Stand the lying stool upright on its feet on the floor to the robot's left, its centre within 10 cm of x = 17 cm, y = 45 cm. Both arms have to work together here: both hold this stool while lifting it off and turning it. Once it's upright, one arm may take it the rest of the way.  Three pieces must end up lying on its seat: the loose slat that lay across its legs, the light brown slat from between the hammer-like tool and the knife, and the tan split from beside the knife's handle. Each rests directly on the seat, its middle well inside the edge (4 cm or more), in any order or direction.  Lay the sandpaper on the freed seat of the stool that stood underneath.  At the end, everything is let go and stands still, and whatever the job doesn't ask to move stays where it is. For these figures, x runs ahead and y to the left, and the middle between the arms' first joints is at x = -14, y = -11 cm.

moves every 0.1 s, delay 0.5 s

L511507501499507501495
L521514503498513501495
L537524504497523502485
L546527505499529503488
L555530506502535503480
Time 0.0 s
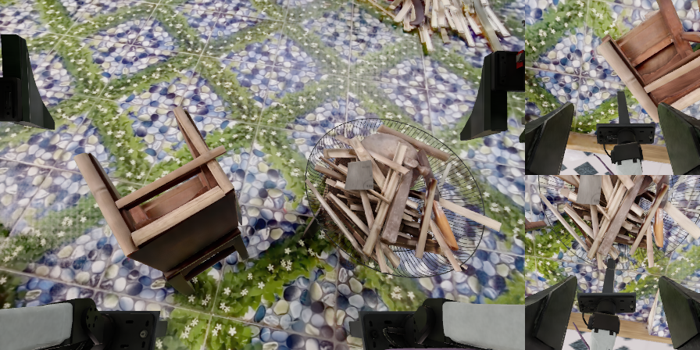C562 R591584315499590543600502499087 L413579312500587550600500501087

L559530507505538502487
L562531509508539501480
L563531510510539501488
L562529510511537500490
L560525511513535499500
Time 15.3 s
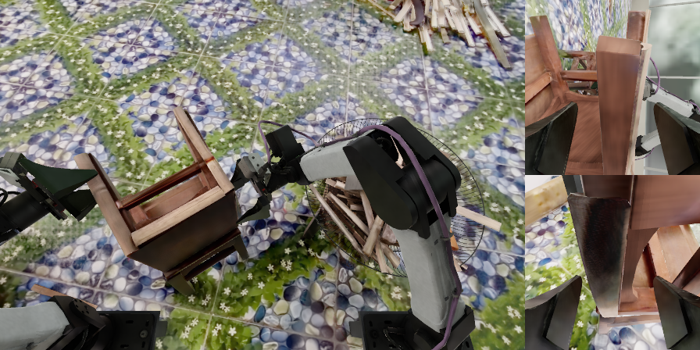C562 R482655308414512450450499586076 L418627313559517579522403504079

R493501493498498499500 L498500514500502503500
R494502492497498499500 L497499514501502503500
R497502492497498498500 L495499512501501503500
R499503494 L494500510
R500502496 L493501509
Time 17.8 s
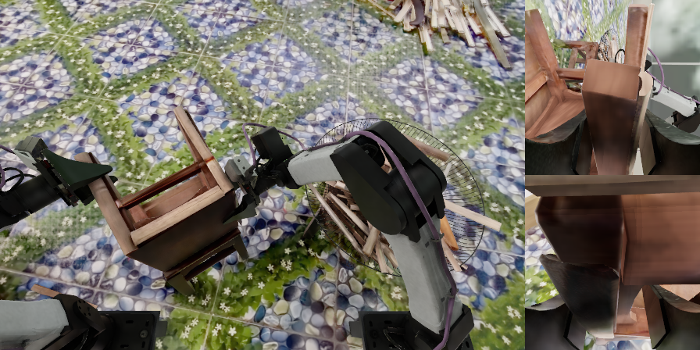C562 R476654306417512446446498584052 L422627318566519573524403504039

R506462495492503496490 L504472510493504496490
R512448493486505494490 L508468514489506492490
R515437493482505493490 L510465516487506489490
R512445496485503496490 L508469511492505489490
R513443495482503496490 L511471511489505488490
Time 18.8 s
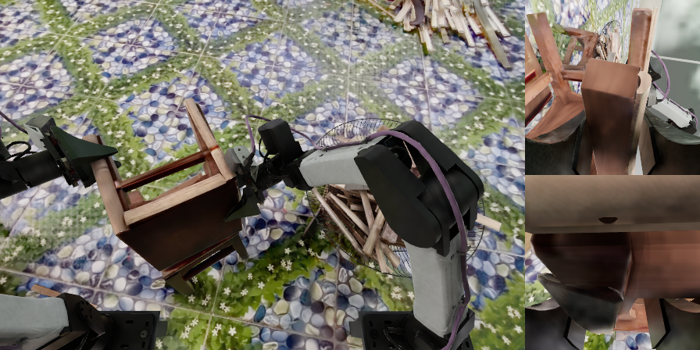C562 R478644305413514452454513588052 L425622326570530565523405518039

R522431494470505493490 L527485508476507482490
R523432494469505493490 L529486506474507482490
R523433495469505494490 L530488504474507483490
R523434496469505495490 L530489502473507483490
R523436497470505495490 L531490500472507484490
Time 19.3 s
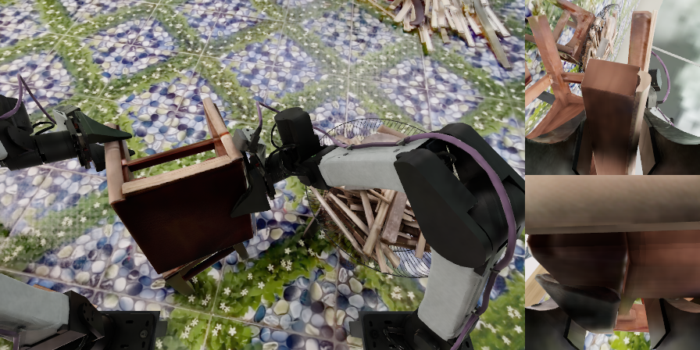C562 R485631303410512459467541585052 L432622335579537549516410541039

R523437498470505496490 L532491498472506484490
R523438499470504496490 L533492495471506485490
R523439499470504497490 L533493493471506485490
R522441500470504498490 L533494491470507485490
R522442500471504498490 L534494489469507485490
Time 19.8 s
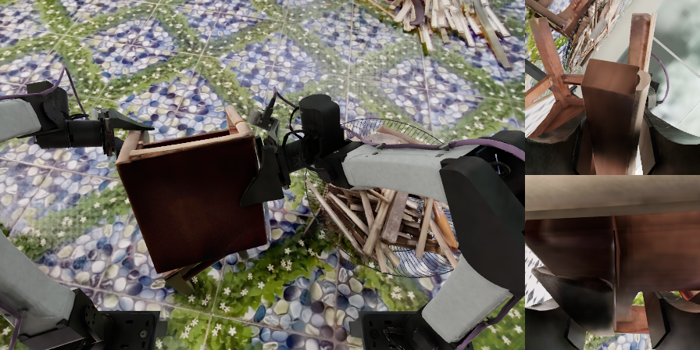C562 R492620304406509467482569570052 L442627341586540531512425565039

R521443501472504499490 L534492486470506485490
R519444501474503500490 L531489486472505486490
R516448500480501501490 L525483486478503487490
R513450501484501501490 L522481488481503487490
R512452502486501502490 L519480490483502487490
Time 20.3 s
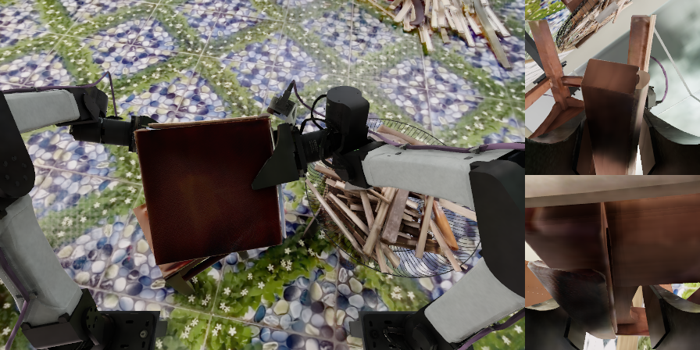C562 R498612307403505475494590543052 L453635342590541511513449585039

R511455502488502502490 L518480491485502487490
R510456501489501502490 L517480491486501487490
R508458500493501502490 L514478493490500488490
R508459502494501503490 L513477494490500488490
R509460503494502503490 L513478495490500488490
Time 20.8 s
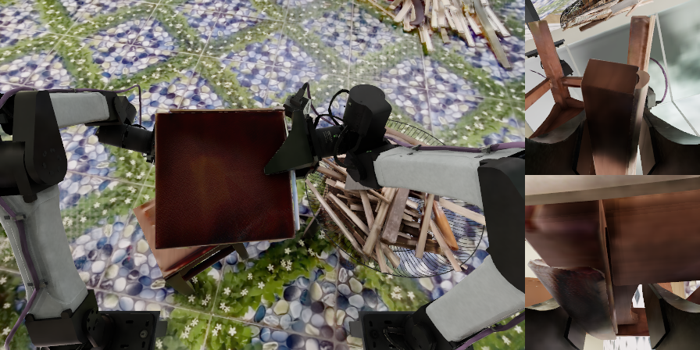C562 R503607310402502480499598518052 L461640340592540496517472595039

R509461504493502503490 L514479495489500488490
R508462504493502503490 L513480495489500488490
R506463503496501503490 L510478496492499489490
R505466502498501503490 L508477498495498489490
R504467502500500503490 L505477499497497489490
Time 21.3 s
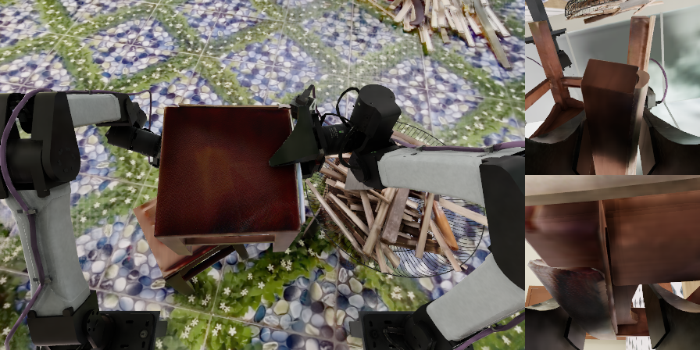C562 R505605311402501483500600506052 L464642338592538488519484597039

R503468502501501503490 L505477499497497489490
R503469502501501503490 L505477500498497489490
R503469502501501503490 L505477500498497489490
R502470502502501503490 L504478500498497489490
R501472501502500503490 L504479501499497490490
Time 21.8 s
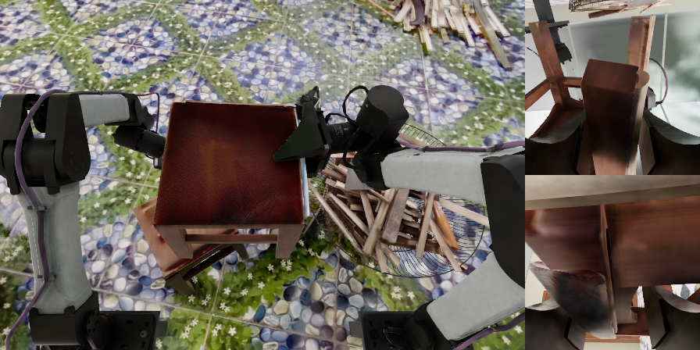C562 R507603311401500484500600499052 L466643337592537484521490597039

R501474501503500502490 L504481503500496490490
R501478502503501502490 L503484504500496491490
R501485502503502502490 L501487505500496493490
R500492504502503501490 L499492504499497496490
R499497506502504501490 L497495505499497498490
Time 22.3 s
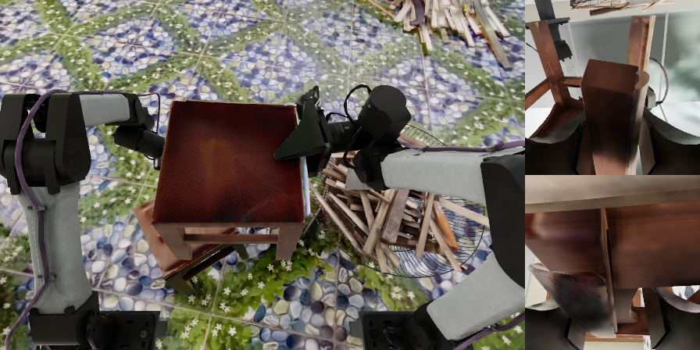C562 R507601311401499483499600497052 L467641336592535482522493597039

R499498507503504501490 L496495505500497498490
R499499507502504501490 L496496505500497498490
R499499506502504501490 L497496505499497498490
R499500506502504501490 L497497504
R499500506502504501490 L497497504
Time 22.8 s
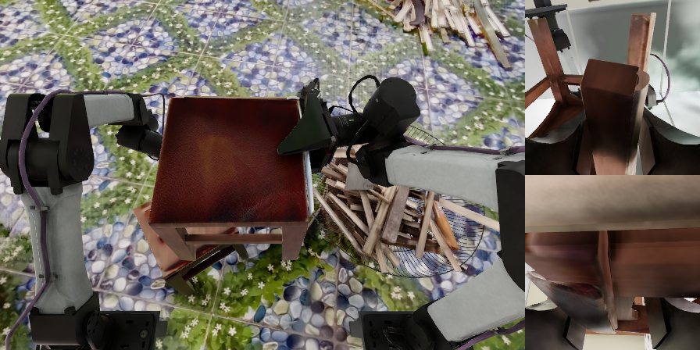C562 R508596310402498480498600497053 L469638335594530482522491597039

R499500506502504501490 L497497504
R499500506502504501490 L497498504
R499500505501503501490 L498498503
R499500504 L499499501
R500500503
R500500502
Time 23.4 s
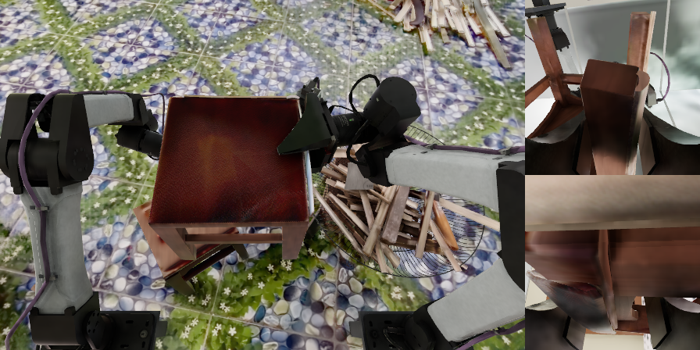C562 R508596310402498480498600498053 L469638335594529483521490597039

hold
hold
hold
hold
hold
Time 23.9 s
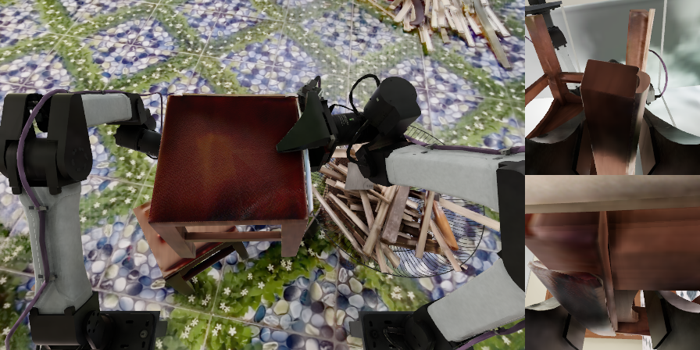C562 R507596311402498482498600499054 L468637336595528485519489598039

L500502499
L500502499
R499502499 L500502499
R499502499 L500502499499501501540
L500502499499501501540
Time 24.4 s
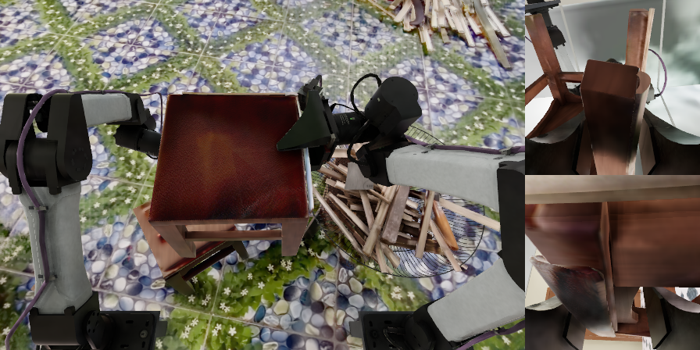C562 R507595311402497483497600499054 L468637337595527485519489598039

R500502499 L500503498500501502540
R500503496502498500490 L504510490501506506512
R500503495503497500490 L507513487501508508508
R500503494503496500490 L505513488501507508500
R500504494503496499490 L505512488501507508500
R500503494503496499490 L504511489501506507500
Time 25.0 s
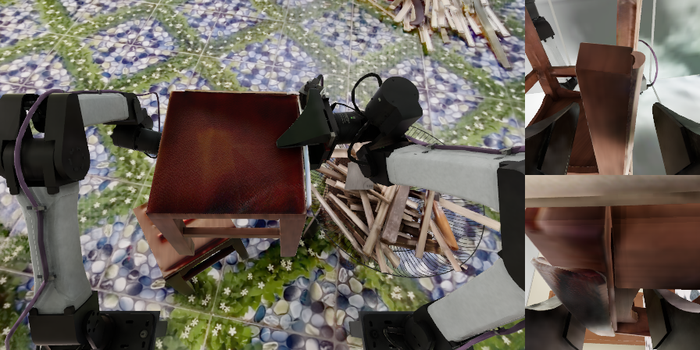C562 R507595312401497486497600497054 L466634340597521491511490599079

R500503494503497499490 L502509492501505506500
R500502496 L488507494502501506500
R500500497 L476504496503498507500
R500499498 L459501497504495509500
R500498498 L445498500506492511500
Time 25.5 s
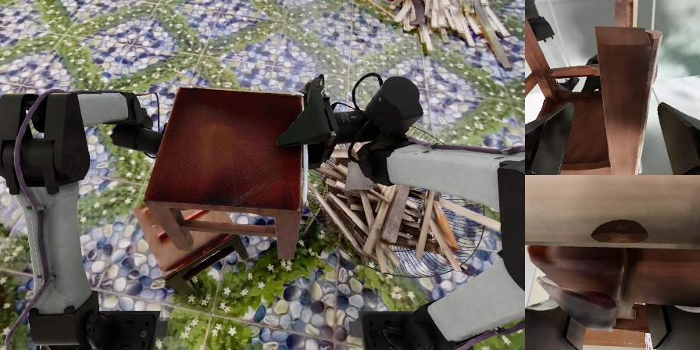C562 R507595312401497485497600498054 L468635338596524488515491599087

R501497499 L444493499511490511500
R501496499 L451490495513489510500
R501496498 L464485491518489508500
R500496498 L472482492522488507500
R500496498 L480479492526487505500
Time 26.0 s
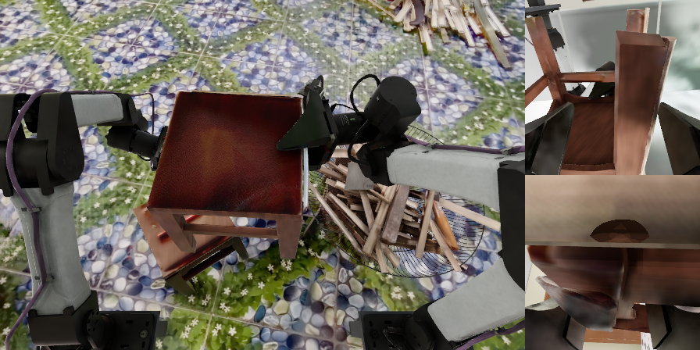C562 R507597312401498484498600499054 L460637337594533490514491599087

R501496499 L482477494529485503500
R501496499 L486473495532485500500
R500496499 L490468496535486498500
R500496499 L494463495538489496500
R500496499 L497459493539491495500
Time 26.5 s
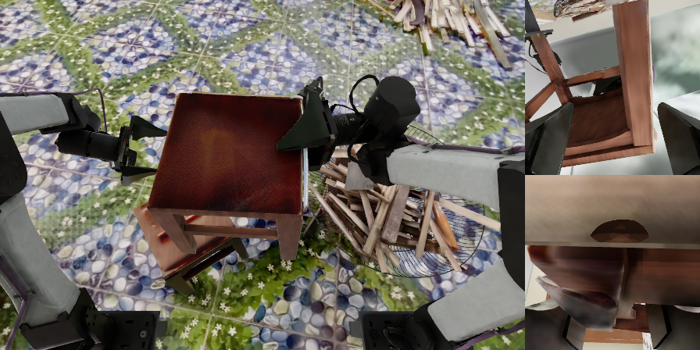C562 R507597312401498484498600498054 L445630331590542511501473596087

R500496499 L500456491540495495500
R500497499 L502454488540497496500
R500498500 L504453486541501498500
L506454482541503500500
L509456480541505502500
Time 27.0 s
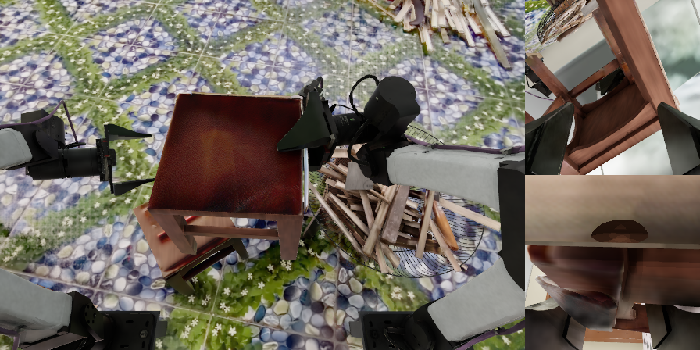C562 R508597312401498484498600498054 L444621323585536539489441580087

L512459478540507504500
L516464477539508506500
L518467477539508507500
L522475477535509507500
L524480479533509507500
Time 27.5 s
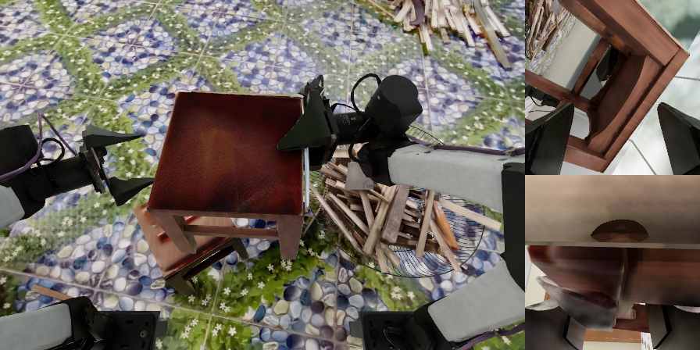C562 R508596311401498484498600499054 L447609316584516552486414548087

L516484486525507506500
L508488492518504504500
L501492497512501503500
L501494497509500502500
L501495497507500501500
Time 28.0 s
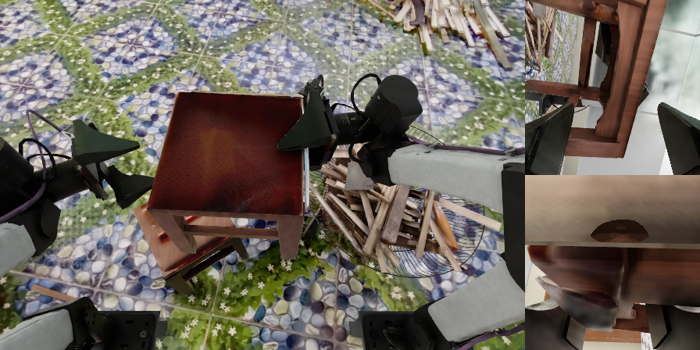C562 R508596311401498484498600499054 L455600308588502548495401514087

L500495497507500501500
L500496498506500501500
L500497499504500501500
hold
hold
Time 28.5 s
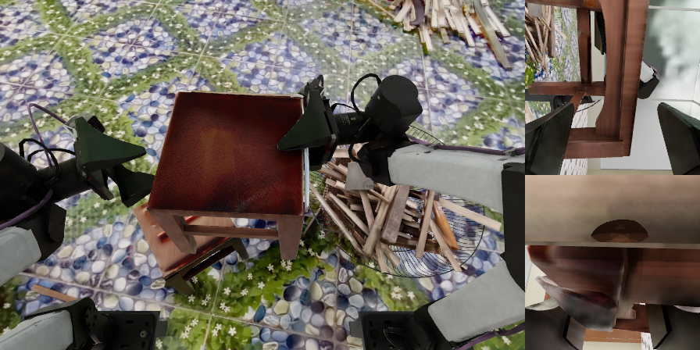C562 R508596311401498484498600499054 L457598306589500546497400504087

hold
hold
hold
L512501503500507500500
L522502506499513500500
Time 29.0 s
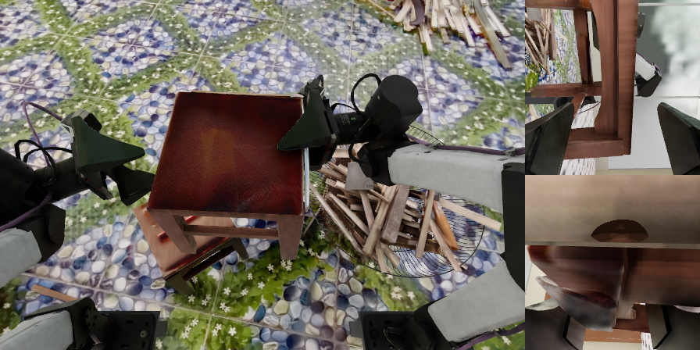C562 R508596312401498484498600499054 L457597306589498546498400500087

L521501508499513500500
L518497511501512500500
L516494511503510500500
L517495511503511499500
L516496510502510499500
L512495509502508500500
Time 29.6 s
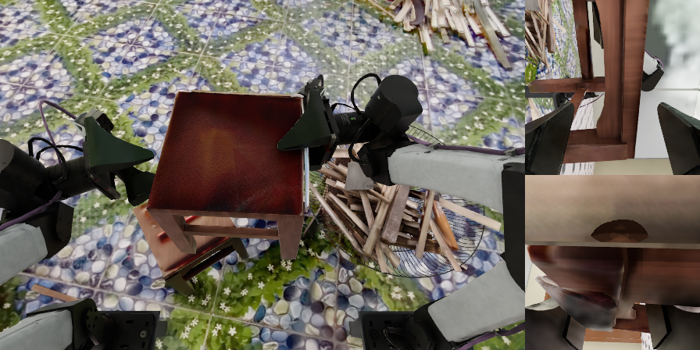C562 R508596312401498484498600499054 L462599306593499536498400503087

L510494508502507500500
L509495508502506500500
L507499508500505500500
L507499508499505500500
L508498509500505500500
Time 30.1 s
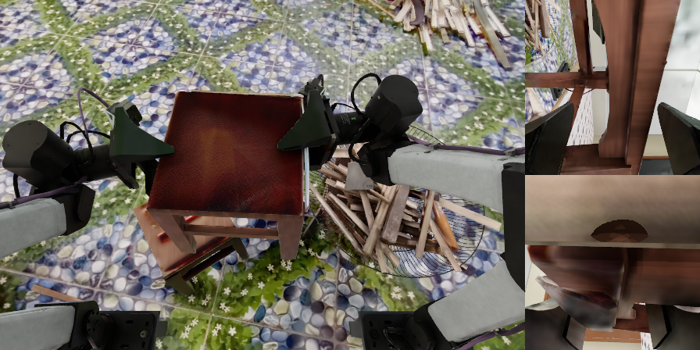C562 R508596312401498484498600499054 L468599308597498524498400502087

L507498509500504500500
L505499508
L502499507
L502498507
L502498507
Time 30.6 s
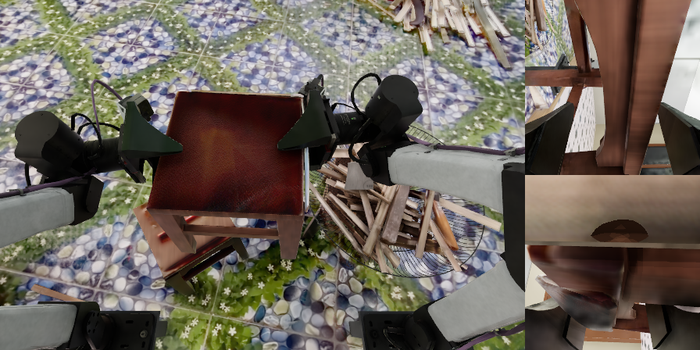C562 R508596312401498484498600499054 L471598309599498517498400501087

L502498507
L501499506500500500460
L500501504499500500460
L500501502499500500460
L500501501499500500460
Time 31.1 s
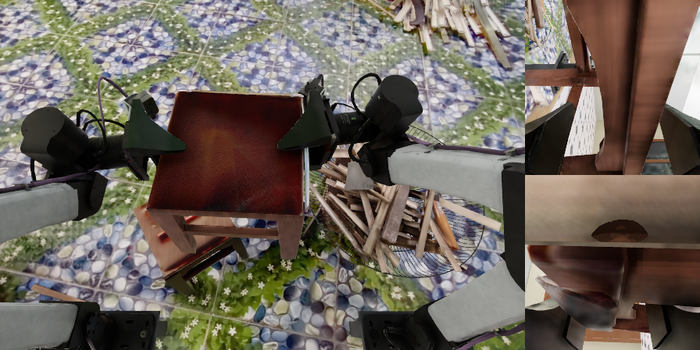C562 R508596312401498484498600499054 L472598309599498515498400501087

L500501501499500500460
L500501501499500500460
L500501501499500500460
hold
hold
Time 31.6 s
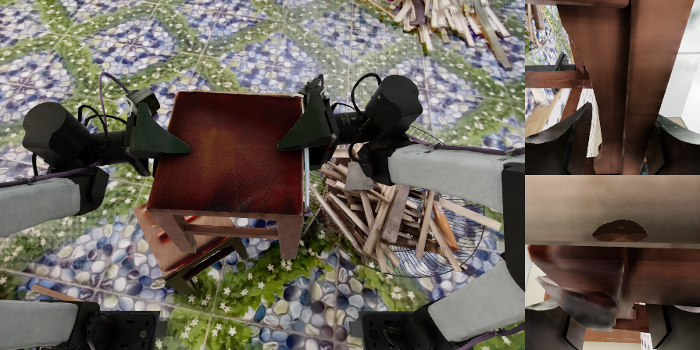C562 R508596312401498484498600499054 L473598310599498515498400500048

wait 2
R500500500500499500534
R500500500500499500534
R500501500499499500530
R500509497495499499500 L500496498
R500509497496499499500 L500495498
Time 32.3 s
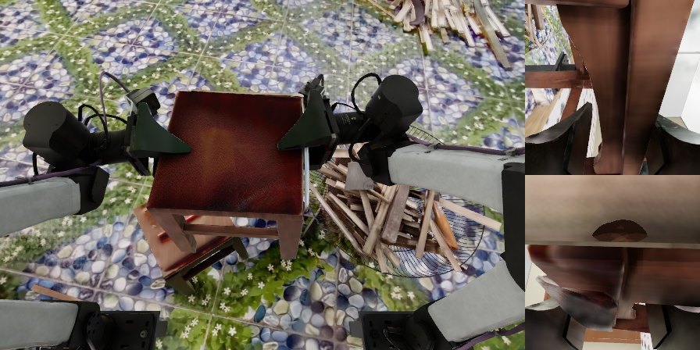C562 R508596312401498484498600499054 L473598311599498514498400500048

R500509497496499499500 L500495498
R500510497497499499500 L500496498
R509511497497502498500 L491497494503497499490
R517512497496505498500 L481498490503493499490
R528513497496509498500 L468498489504488499490
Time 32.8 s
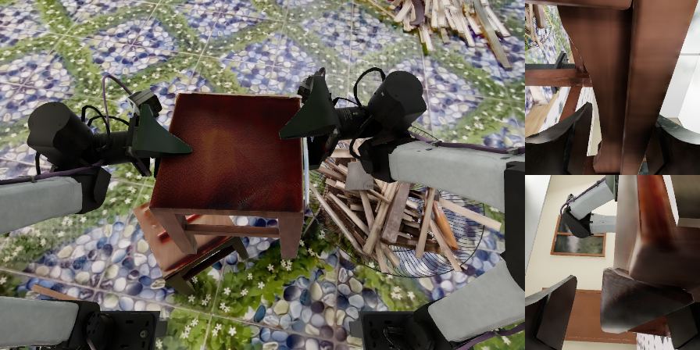C562 R508593313401497484496600502088 L472599311599498514498400503048

R537509499497512498500 L457493493507484500490
R544508503498516498500 L447490504511479501490
R544514504495518497500 L445489510513476502490
R540531502488520495495 L443489519514473503460
R539541505483522494495 L441488521515473504460
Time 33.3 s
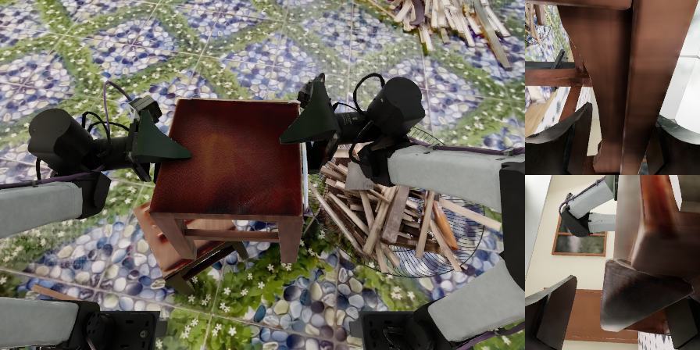C562 R509597310401497485497600500088 L470602308599499517497400508048

R541547506480525492491 L437490523515474505460
R542551506479527491494 L434493524514474506490
R544557504478528488490 L432499525512473507490
R544562501477528487494 L431499526512473508490
R546567497476528484490 L432499523512476510460
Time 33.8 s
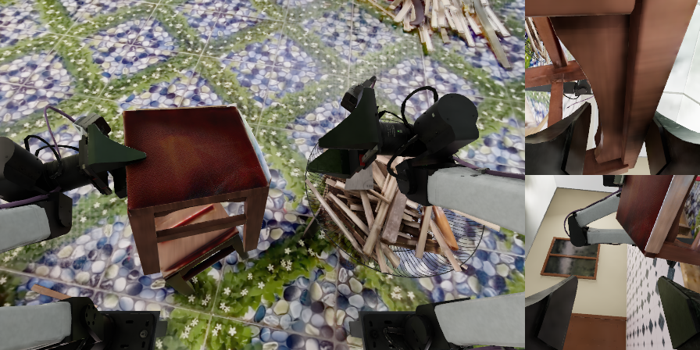C562 R526596311400497509498600509083 L448604312589499545494401511051

R546572492475527482494 L430501523511476510460
R547574486475525479490 L426506524508473507465
R546576480474523477494 L423508525510472510465
R546576473472519474490 L424514521509473512465
R546575467471516472493 L427519516508475514490
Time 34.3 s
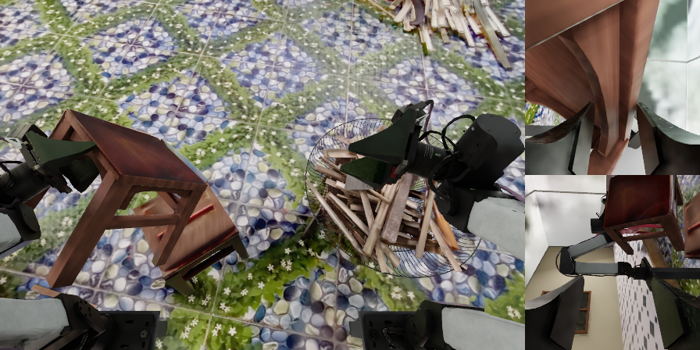C562 R543605317411509545512599504070 L422608319569499572494400504036

R546571462469512470490 L433525509507479515490
R547563460469508468494 L438531504506482515490
R546558456468502468490 L444537498504486515490
R546557451465499468493 L449539494504489515490
R543559446461495471495 L454539491505492516490
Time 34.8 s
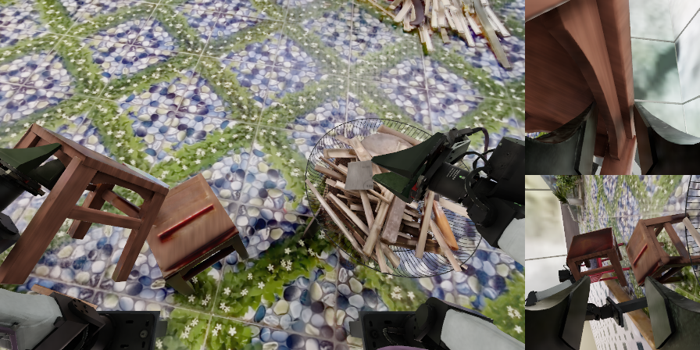C562 R563622319440539569540590484055 L396620326542502591491401507036

R541559442458492473500 L457542488505495515490
R538555439458490476500 L465550484504497517466
R536551438458488478500 L470559484504498521466
R500500500500500500500 L500500500500500500466
R500500500500500500500 L500500500500500500490
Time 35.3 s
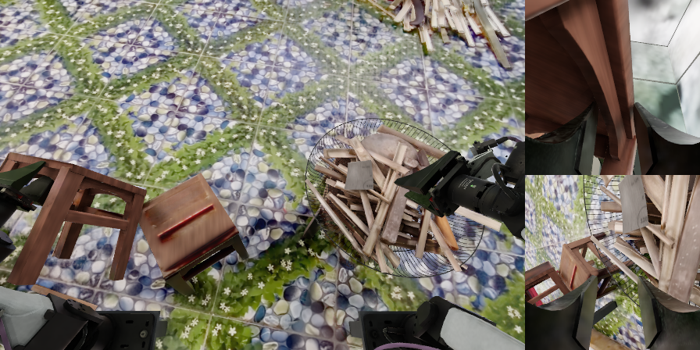C562 R585637315474573563572559462043 L375639325521508597489401511035

R494496500502500503500 L511487501501500505465
R493509486493499504500 L510483504504506507467
R490514480490499506500 L507479501505506505467
R489515478489499506500 L505478498506505504467
R489515477489499506500 L505476498506506503490
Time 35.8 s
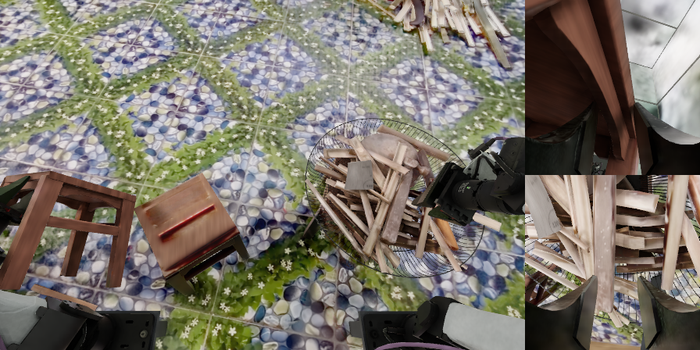C562 R598644314495585552584532456042 L364650321510514598473405516035

R488515477488499507500 L506475498507507503490
R488515477488499507500 L506475498507507503490
R488515477488498507500 L507478498506507503490
R489513479490498506500 L507483498505506502490
R489509482492498505500 L506491498504504502490
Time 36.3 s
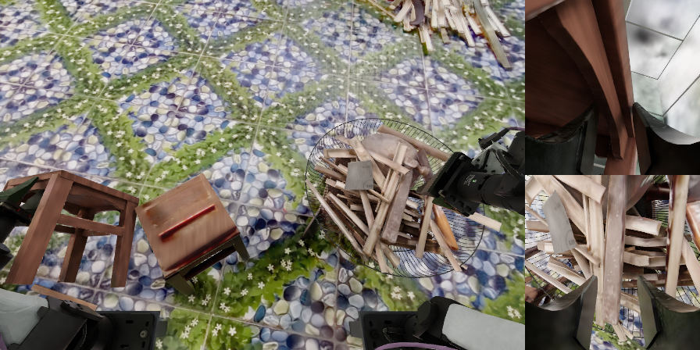C562 R599643316497583556585532458042 L365652323509517598476405518035

R491506486494498504500 L503497498502502501490
R493505489496499503500 L501501499
R495504493497499502500 L499504500
R497503496 L499504500
R499502498 L498504500
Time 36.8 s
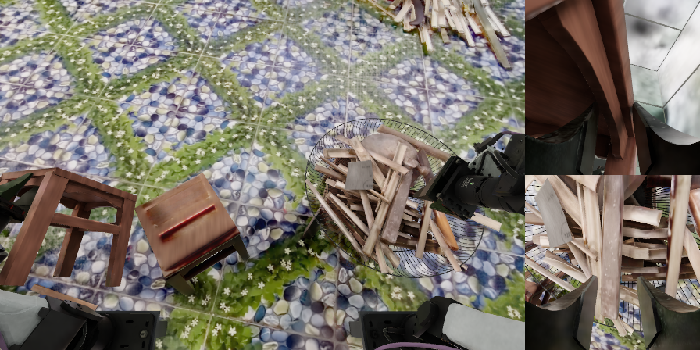C562 R597645313494586551584532456042 L366646323514512598479403514035

L498504500
L498504501
L498504501
L498504501
L498504501
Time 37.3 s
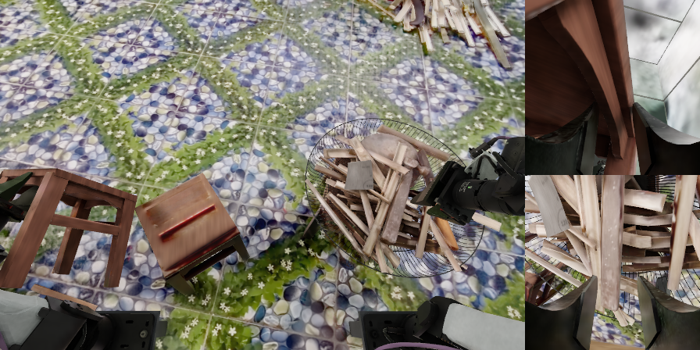C562 R596646311491588547584532456042 L367645323516510598480403513035

L498504501
L498504500
L499503500
L500503500
L500503500
L500502500
L501502500
L501502500
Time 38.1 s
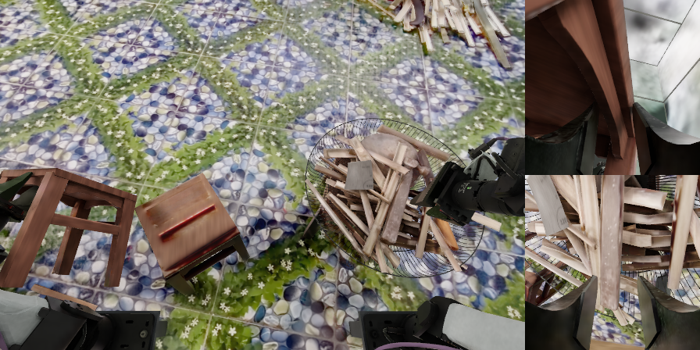C562 R595646310490588547584532456042 L367645323515511598480403514035

R494499504501497499500 L499495505
R488500508502494499500 L497488511
R479500513502490498500 L497480520500502499490
R471500518503486497500 L498471529500505499490
R465499522505484495505 L501461537501508500490
R465497526507484494505 L504454541502509500490
R476495524507489494500 L503457532502507500490
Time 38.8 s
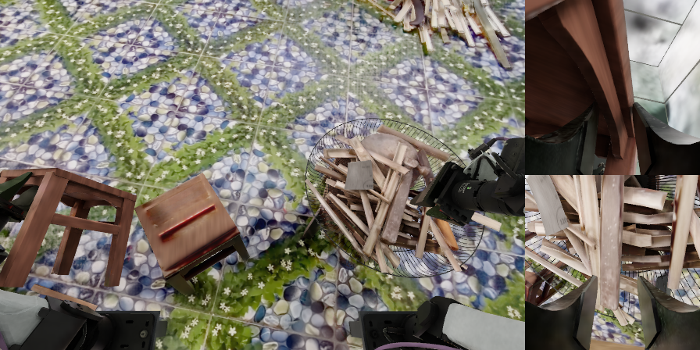C562 R595646311490588546584532457042 L367645323514511598480403514035

R477495525507491494500 L504459532502507500490
R476494528508491494500 L506460533502507500490
R473492530509490494500 L505460533502507500490
R471490534511491494508 L510457537503508502490
R469487538513491494508 L513456539504509502490
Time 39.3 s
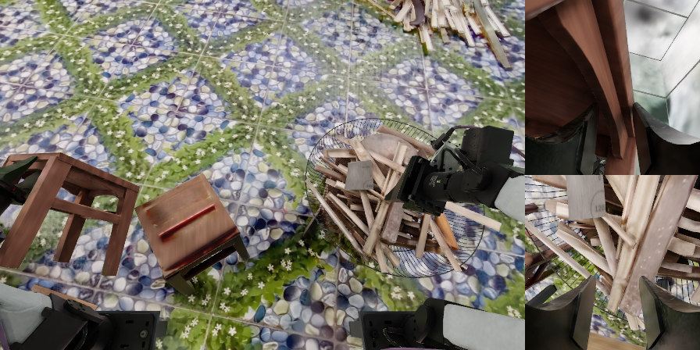C562 R579648315480587544592532479046 L369640335523512597481403517035

R467487539513491495505 L514456539504509502490
R465487539514492495500 L516457539504510503490
R464486539515493495500 L518460539504510503490
R462486540515493496500 L519463539504510503490
R473485535513496497500 L513469529503507502490
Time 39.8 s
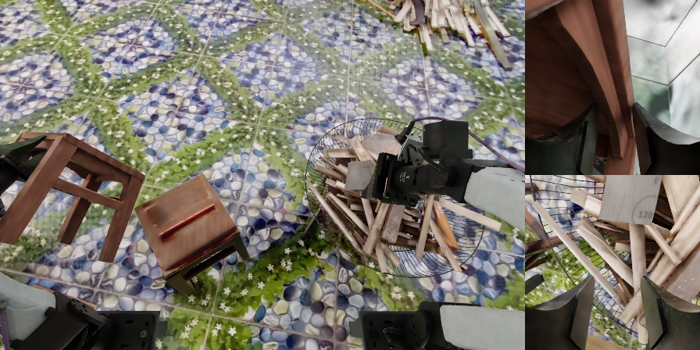C562 R567650319476587543596528497054 L374636346533513594482404520035

R473485536514497497507 L514474528503507502490
R469485536515496497507 L516478529502507502490
R459486538516494497505 L519479534503509502490
R466485534515496498500 L516480531503508503490
R467484535516497498500 L520481531504508504490
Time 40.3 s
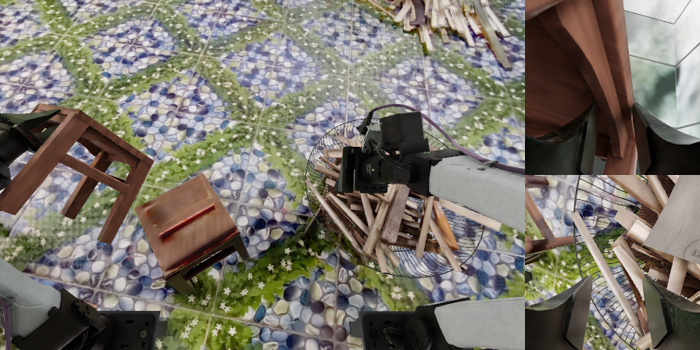C562 R552651326472585545596524515054 L383627359545511588487403519035

R465483537516497498500 L522482529504508503490
R457483539518496498500 L523482532505509504490
R463483535516497499500 L519482528505508504490
R464483534517498500508 L521481527506508504490
R463482536518498500508 L523480526506508504490
